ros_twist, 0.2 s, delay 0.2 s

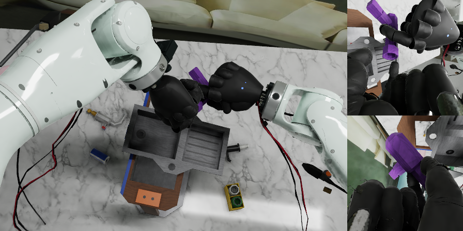R 492 -73 367, -23 62 -75, -68 -65 -33, 21, tips 18 -134 186, 13 -161 183, -10 -138 116, 10 -132 107, 20 -121 92. L 454 -32 428, 44 -4 -90, -65 -70 -29, 43, tips -11 128 194, -6 181 199, -10 135 108, 3 134 100, 19 124 93. Camera 168 -31 1122, 34 3 -94, 8 -100 0

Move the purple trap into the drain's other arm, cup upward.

right_twist: {linear: {x: 0.005, y: 0.029, z: 0.008}, angular: {x: -0.08, y: -0.02, z: 0.05}}
right_gripper: {position: 0.000}
right_thumb: {thumb_x: 0.000, thumb_y: 0.000, thumb_z: 0.000}
right_index: {index_x: 0.000, index_y: 0.000, index_z: 0.000}
right_middle: {middle_x: 0.000, middle_y: 0.000, middle_z: 0.000}
right_ring: {ring_x: 0.000, ring_y: 0.000, ring_z: 0.000}
right_little: {little_x: 0.000, little_y: 0.000, little_z: 0.000}
left_twist: {linear: {x: 0.000, y: 0.002, z: -0.006}, angular: {x: 0.01, y: 0.00, z: 0.00}}
left_gripper: {position: 0.046}
left_thumb: {thumb_x: 0.000, thumb_y: 0.000, thumb_z: 0.000}
left_index: {index_x: 0.000, index_y: 0.000, index_z: 0.000}
left_middle: {middle_x: 0.000, middle_y: 0.000, middle_z: 0.000}
left_ring: {ring_x: 0.000, ring_y: 0.000, ring_z: 0.000}
left_little: {little_x: 0.000, little_y: 0.000, little_z: 0.000}
